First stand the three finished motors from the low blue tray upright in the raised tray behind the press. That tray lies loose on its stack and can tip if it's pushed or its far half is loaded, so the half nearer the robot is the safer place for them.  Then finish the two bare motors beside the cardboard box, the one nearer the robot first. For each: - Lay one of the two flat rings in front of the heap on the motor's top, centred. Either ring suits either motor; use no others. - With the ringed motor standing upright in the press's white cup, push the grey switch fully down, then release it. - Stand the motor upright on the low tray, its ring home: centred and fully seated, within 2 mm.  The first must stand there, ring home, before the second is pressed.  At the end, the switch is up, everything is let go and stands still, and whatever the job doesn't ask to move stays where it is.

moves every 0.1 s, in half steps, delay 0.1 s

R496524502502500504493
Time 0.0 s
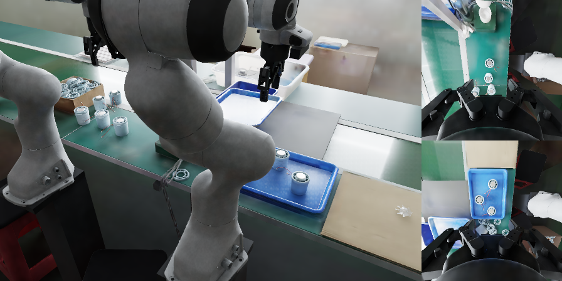C534 R543612472498600502454501411085e489527366 L406614540499600497453497412085e351527438

R490550505503500509493
R482590510508500517500
R477624514511500524500
R473648516513500528500
R470660517512500529500
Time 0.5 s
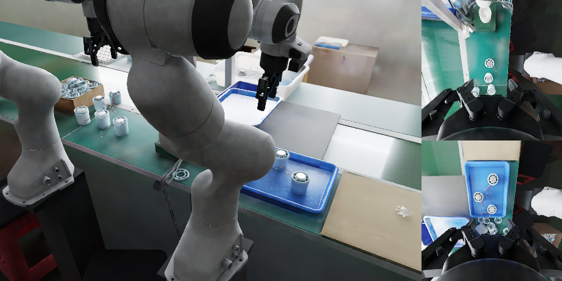C534 R541624473490599506453501412078e493525370 L406614540499600497453497412085e351527438

R468662517512498529500
R469662518512498529500
R472654518512498526500
R478646516511500524500
R484624514508500517500
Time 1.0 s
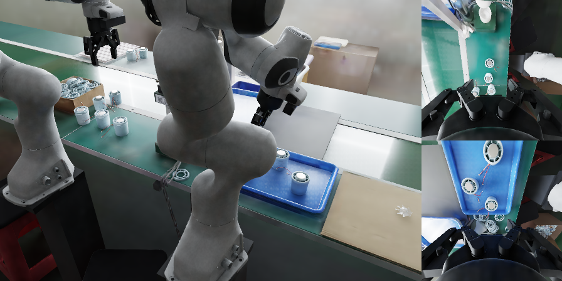C534 R534649476472595516453501412078e504520383 L406614540499600497453497412085e351527438

R492604509504500512500
R498572506501498506500
R504544505
R507522507
R509512508
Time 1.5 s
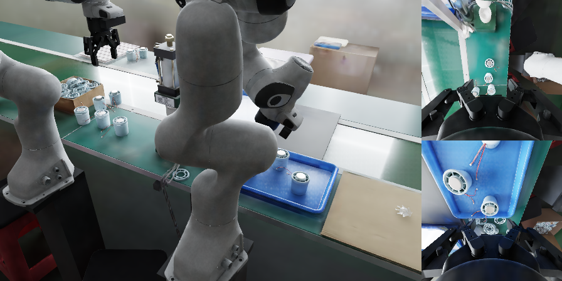C534 R532661477466593517453499412078e511519397 L406614540499600497453497412085e351527438

R507508507
R506510506
R503510502
R502510501
R502506501
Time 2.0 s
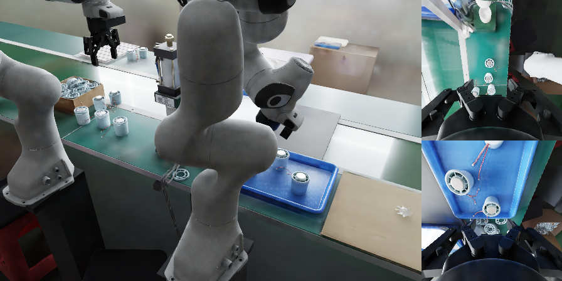C534 R533662477467593518453500412078e512519399 L406614540499600497453497412085e351527438

hold
hold
hold
hold
hold
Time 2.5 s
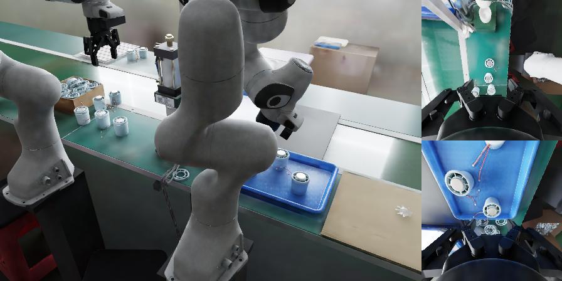C534 R533663478467593517453500412078e512519401 L406614540499600497453497412085e351527438

hold
R498520499
R499540497
R499560497
R502574494
R503576495
R506574499
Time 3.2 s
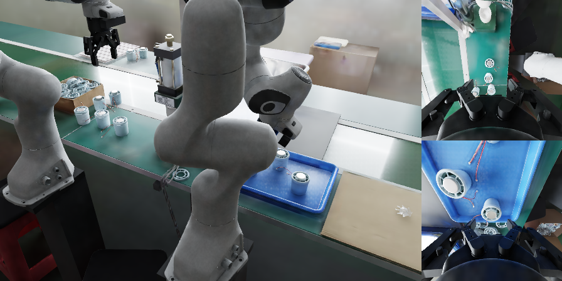C534 R532670477466592519452501412078e513520409 L406614540499600497453497412085e351527438

R508566503
R507558504
R506540506
R501524506
R497512508
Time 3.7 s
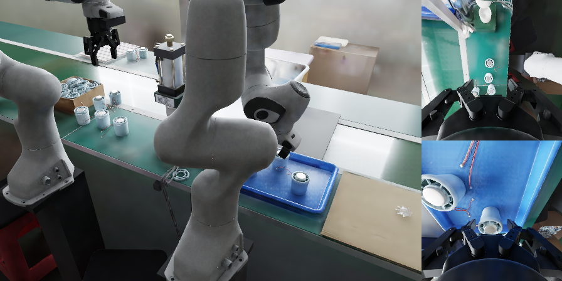C534 R534679476467593518453500412078e514523422 L406614540499600497453497412085e351527438

R495504508
R493502507
R494502506
R495502504
hold
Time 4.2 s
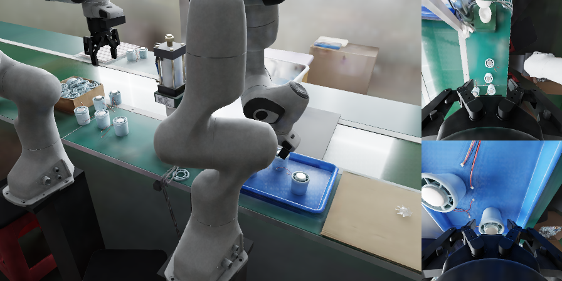C534 R533680477467593518453500412078e514524424 L406614540499600497453497412085e351527438

hold
hold
hold
hold
hold
hold
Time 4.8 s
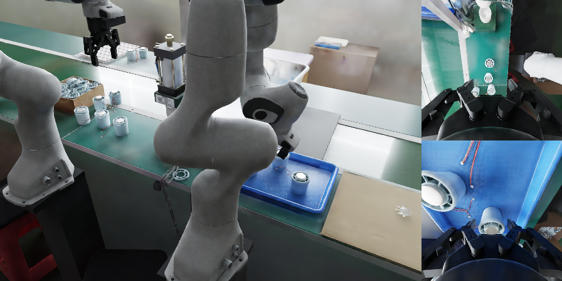C534 R533680477467593517453500412078e514524424 L406614540499600497453497412085e351527438

hold
hold
hold
hold
R498498499500500500460
R500498500500500500460
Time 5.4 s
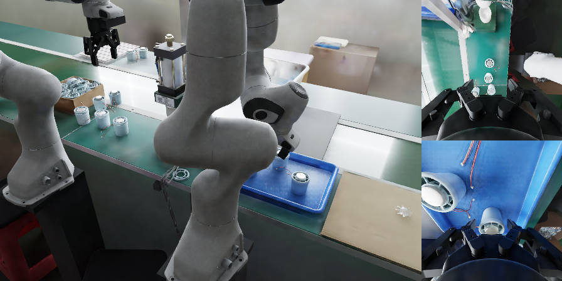C534 R533680477467593517453500412075e514524424 L406614540499600497453497412085e351527438

R500498500500500500460
R500498500500500500460
R500498500500500500460
R498498499500500500460
R498498499500500500460
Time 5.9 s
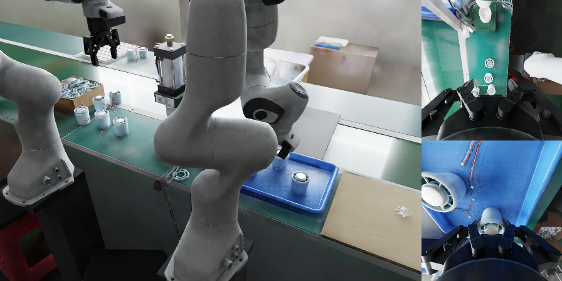C534 R533680477467593517453500412052e514524424 L406614540499600497453497412085e351527438

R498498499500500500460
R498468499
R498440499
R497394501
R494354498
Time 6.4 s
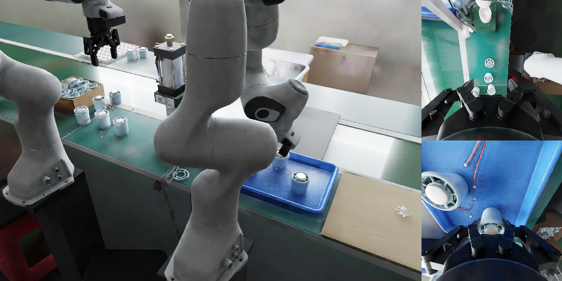C534 R535677478469594515455499411052e513523418 L406614540499600497453497412085e351527438

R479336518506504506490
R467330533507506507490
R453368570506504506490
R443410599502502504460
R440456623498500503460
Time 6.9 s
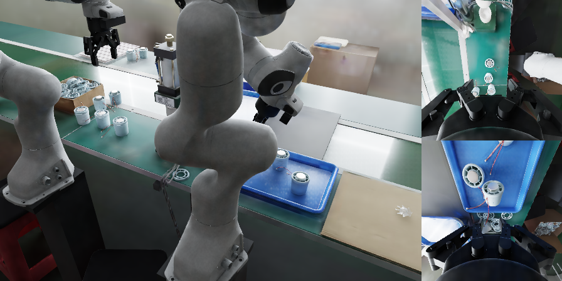C534 R532650489469593521453504412031e511519399 L406614540499600497453497412085e351527438

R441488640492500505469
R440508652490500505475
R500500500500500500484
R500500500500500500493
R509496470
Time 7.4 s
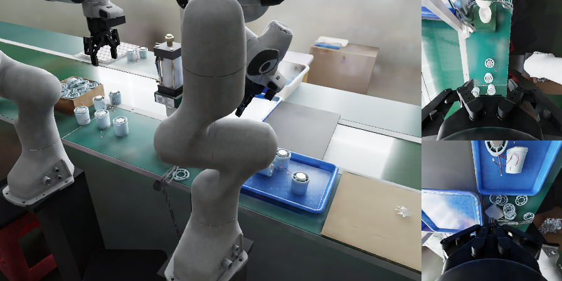C534 R525647506469593520454504411001e510519406 L406614540499600497453497412085e351527438

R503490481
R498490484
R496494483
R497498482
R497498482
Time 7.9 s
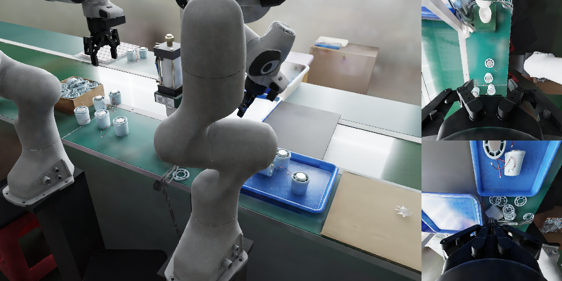C534 R526646506469593521453504412001e510519404 L406614540499600497453497412085e351527438

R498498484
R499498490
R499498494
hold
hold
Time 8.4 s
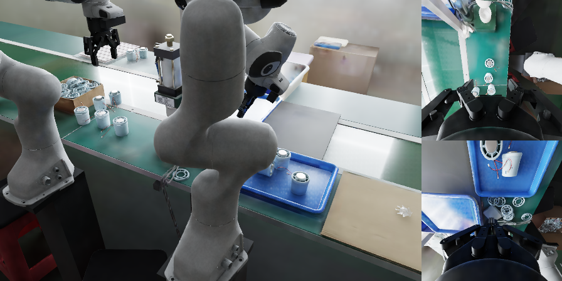C534 R526646503469593522453505412001e510519402 L406614540499600497453497412085e351527438

hold
hold
hold
R503502502
R503502502
R524512489498488499540
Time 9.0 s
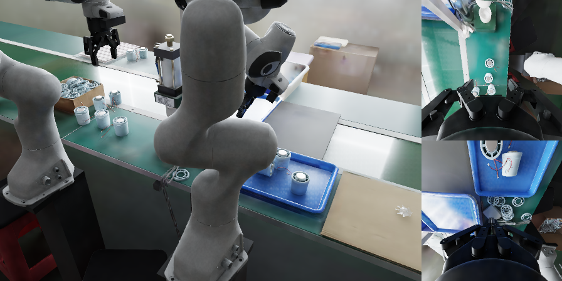C534 R525646503469593521454505411001e510519402 L406614540499600497453497412085e351527438

R543520478497476501540
R574536459496458502540
R594548446495446504540
R614554440492436505540
R623558441492430505540
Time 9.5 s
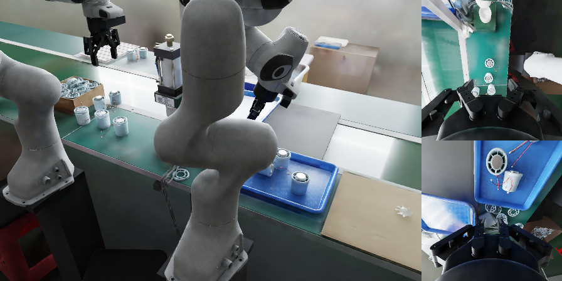C534 R537651495466593514476506403038e513520406 L406614540499600497453497412085e351527438

R620556446491432503540
R615556450491434503532
R593548462491444506524
R576542470491452506516
R547528485493468507508
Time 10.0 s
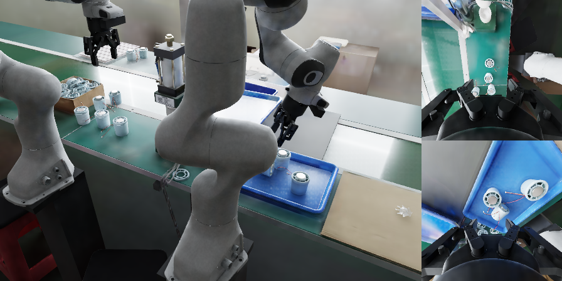C534 R556659484464593498514503401078e518522417 L406614540499600497453497412085e351527438

R527516496494482506500
R511508502496490507500
R505502503497494505500
R502500504497496505500
R502498504497496505500
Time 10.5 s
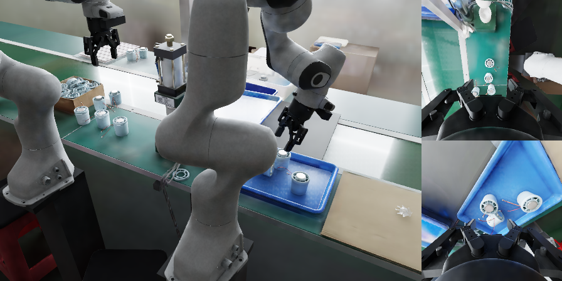C534 R559661483464593494521502402079e520524422 L406614540499600497453497412085e351527438

R502500504
R503502502
R502504501
hold
hold
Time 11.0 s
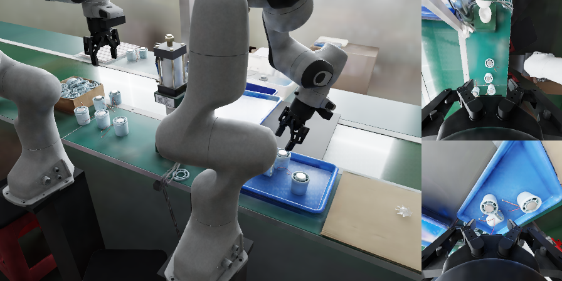C534 R560661483463592492522501402079e520525423 L406614540499600497453497412085e351527438

hold
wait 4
R503518507500502500500
R509540513498504499500
R509560515
R511576519
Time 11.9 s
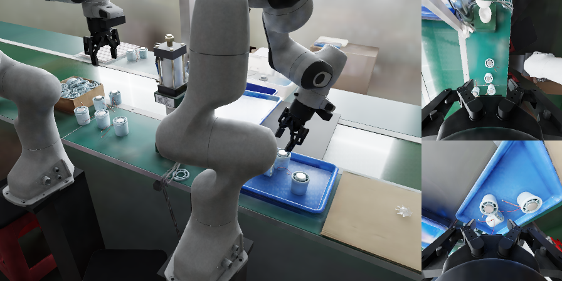C534 R559664484462592491522500402079e521526426 L406614540499600497453497412085e351527438

R513584518
R512584515
R511576512503504495500
R511566512505504496500
R510546514505504496500
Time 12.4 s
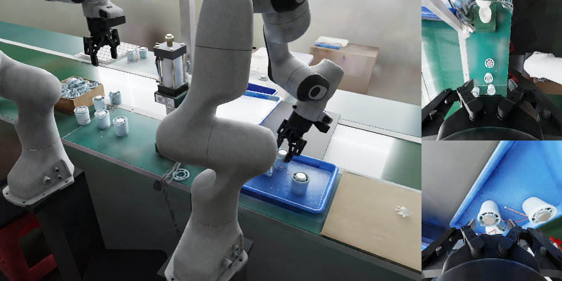C534 R560676484462592490521499402079e524530435 L406614540499600497453497412085e351527438

R510528514505502496500
R510516514505502496500
R510510514505502496500
R509508513505504496500
R508508510505504496500
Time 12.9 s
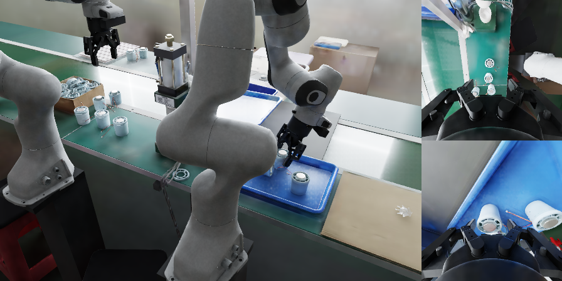C534 R560678485462592491521499402079e525532438 L406614540499600497453497412085e351527438

R506510506
R503508502
R500506500
hold
hold
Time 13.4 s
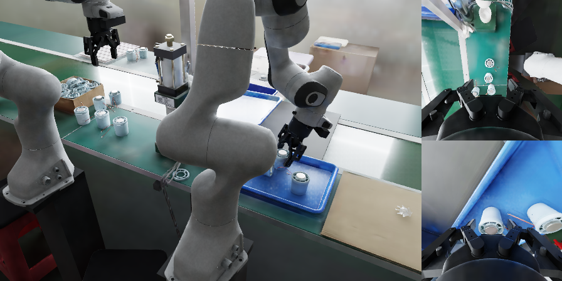C534 R561680486463593493520500402079e525533438 L406614540499600497453497412085e351527438

hold
hold
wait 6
R498498499500500500460
R498496499500500500460
R498496499500500500460
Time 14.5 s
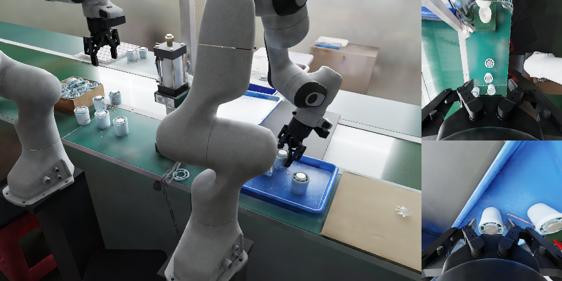C534 R561680486463593492520500402066e525533439 L406614540499600497453497412085e351527438

R498496499500500500460
R498496499500500500460
R498498499500500500460
R500496500500500500460
R500496500500500500460
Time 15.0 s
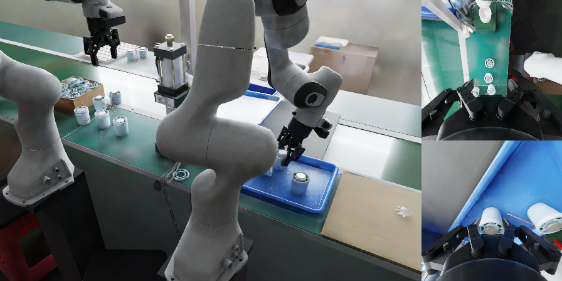C534 R561680486463593492520500402052e525532438 L406614540499600497453497412085e351527438

R503472507
R505448510
R503404509
R502366504
R486340515494506501490
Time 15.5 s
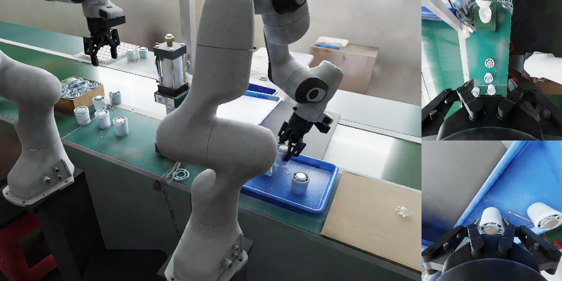C534 R562672488464593494521502402052e523529433 L406614540499600497453497412085e351527438

R473330528494512501490
R443364563494524501490
R421406590494532501490
R404452609492538502490
R392484623491542503490
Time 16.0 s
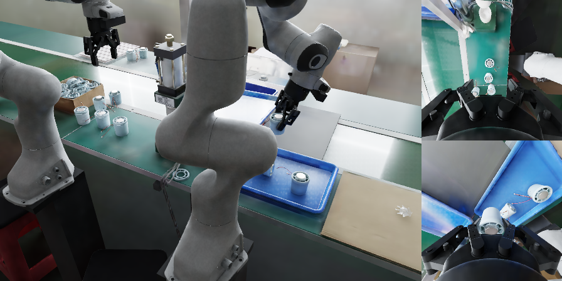C534 R552648500463593501508504400052e517523420 L406614540499600497453497412085e351527438

R393502633491546503490
R400510640493546500490
R406514646493548500490
R408516650493548500490
R409516653494548501490
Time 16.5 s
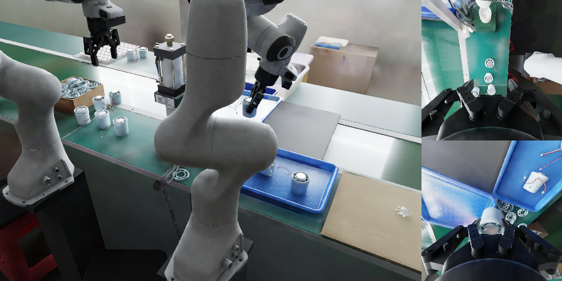C534 R530646523463593509482503402052e512524425 L406614540499600497453497412085e351527438

R409516656494548501490
R414528649494546501490
R417540644494542501490
R444562609494532501490
R469580578494522501490
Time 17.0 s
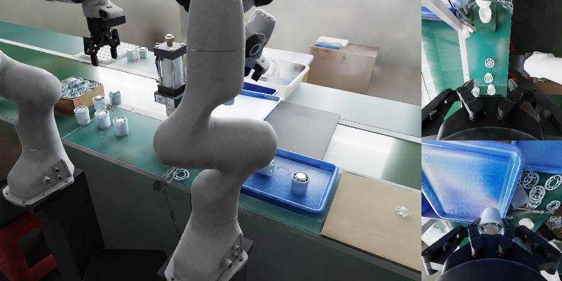C534 R512648545466593518458502409052e509529436 L406614540499600497453497412085e351527438

R493570548496514502490
R507550533497510501490
R508526529497506501490
R504510527
R503504525
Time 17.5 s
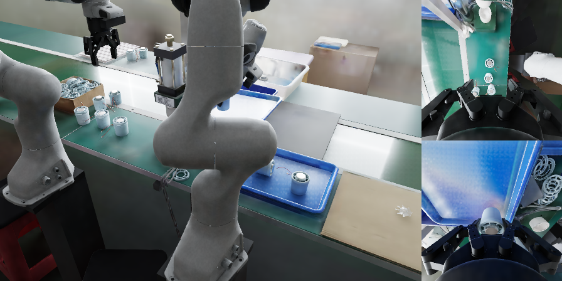C534 R511656548468593518455501411052e507533443 L406614540499600497453497412085e351527438

R502506523
R503510518
R502510511
R500508504
R498504499
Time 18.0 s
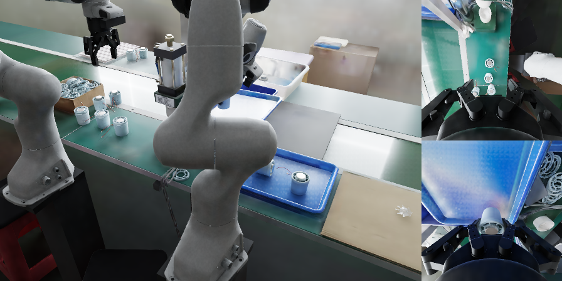C534 R512657552468593518453501412052e507534445 L406614540499600497453497412085e351527438

R495498497
R496494495
R496494495
R499494494
R499496494
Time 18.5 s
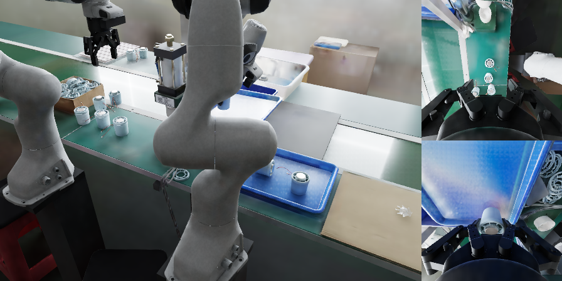C534 R511658552467593518453500412052e508535446 L406614540499600497453497412085e351527438

R499496494
R500496496
R500496496
R500496496
R502506494
R504516493
R503522492
R502530494
R502528497
R501524498
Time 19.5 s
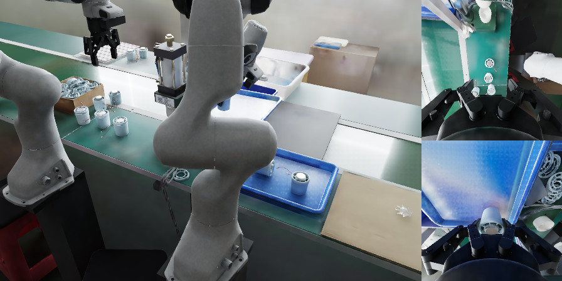C534 R511659551467593517453499412052e508535446 L406614540499600497453497412085e351527438

R503520502
R503518502
R503516502
R503516502
R503516502
R505514503
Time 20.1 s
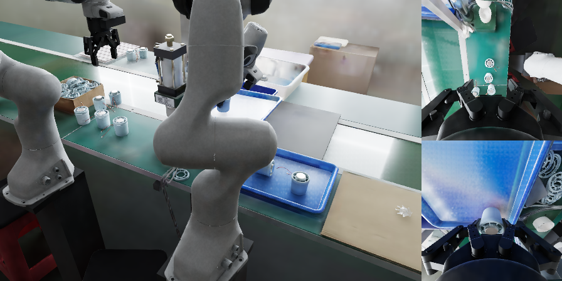C534 R511660550466593516453499412052e508535447 L406614540499600497453497412085e351527438

R505508503
R502504504
hold
hold
hold
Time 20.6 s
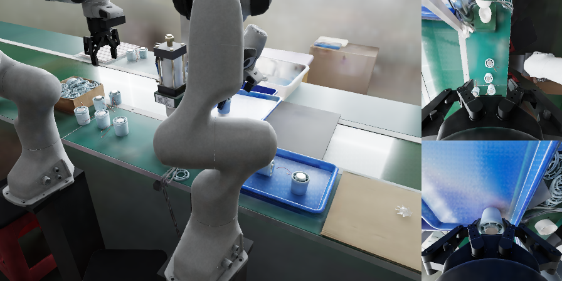C534 R512662551467593517453500412052e508536447 L406614540499600497453497412085e351527438

hold
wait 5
R501496498502502501526
R501496498502502501526
R501496498500500500526
R500498496500500500520
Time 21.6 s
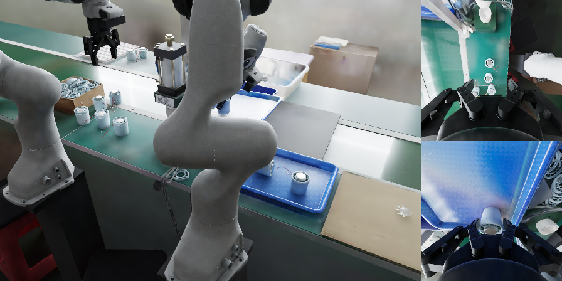C534 R512662551467593518453500412067e508536447 L406614540499600497453497412085e351527438

R500468496500500500511
R500440496
R510414478499498502500
R520398454498498503500
R546424406497498508500
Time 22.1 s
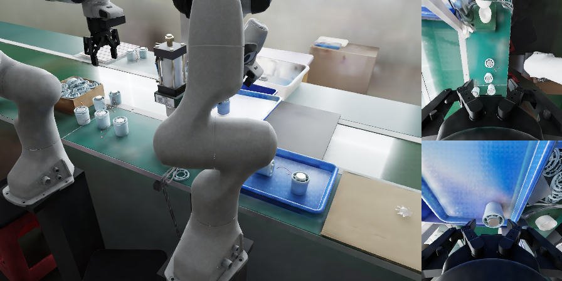C534 R512653552466592521454504412078e509533442 L406614540499600497453497412085e351527438

R566456367498500511500
R579486339497498512500
R580502328499496516500
R575506332501496517500
R569504337504496519500
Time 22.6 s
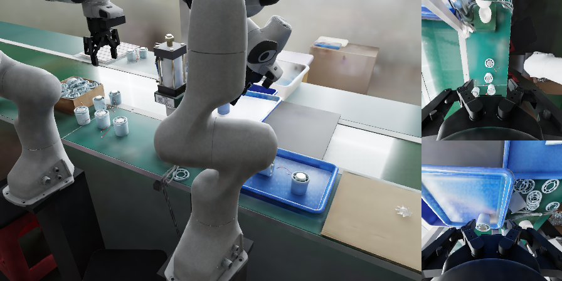C534 R528649529462590523453502412078e512525428 L406614540499600497453497412085e351527438

R564508341504496519500
R561512346506496520500
R560524351506496520500
R559534357507496519500
R558544361507496519500
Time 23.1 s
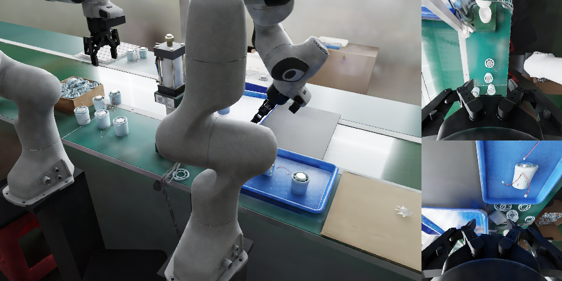C534 R543654502454585525454501411078e517522417 L406614540499600497453497412085e351527438

R556550365507496519500
R555552374507496519500
R555554381505496518500
R547550404504496517500
R540544423502496516500
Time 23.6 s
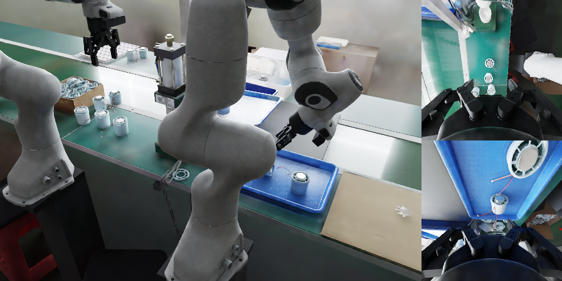C534 R554662477447580529455502411078e522522415 L406614540499600497453497412085e351527438

R524530456500496512500
R512518481499496509500
R506508499498496506500
R504504505498496506500
R503502507498496506500
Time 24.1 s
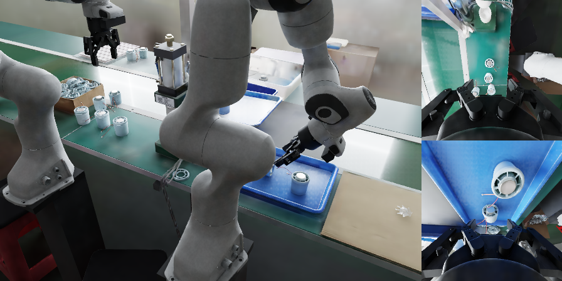C534 R556666471445579529455502410078e525524417 L406614540499600497453497412085e351527438

R503502507498498506500
R506504506498498506500
R506506502
R506506499
R503504499
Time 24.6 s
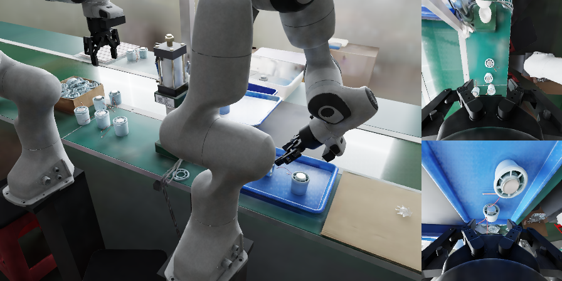C534 R557666472443577528456500410078e526525419 L406614540499600497453497412085e351527438

hold
hold
R497496501
R498496499
R498496499
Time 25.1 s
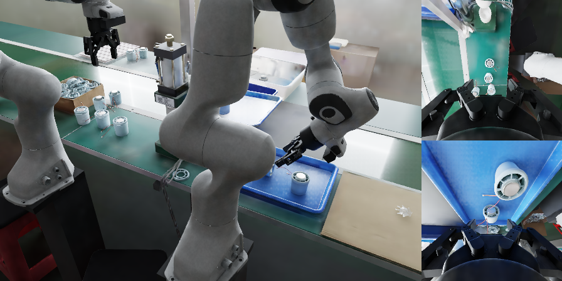C534 R557667472442577527457499410078e527525421 L406614540499600497453497412085e351527438

R498496499
R497496501
R497496501
R484514506
R472534513
R461550516
R454568516
R456578512
R459580512494500494500
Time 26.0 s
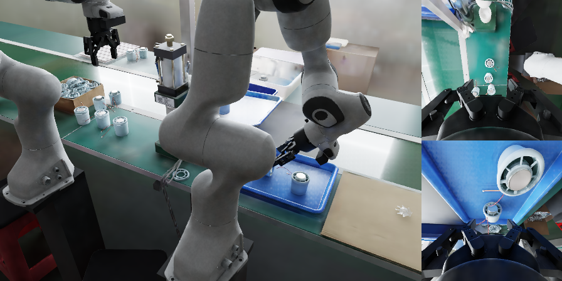C534 R551671476441575530456501410078e527527424 L406614540499600497453497412085e351527438

R467572507494500494500
R472564506494500494500
R486548500496498495500
R495534497496498495500
R502524497497500493500
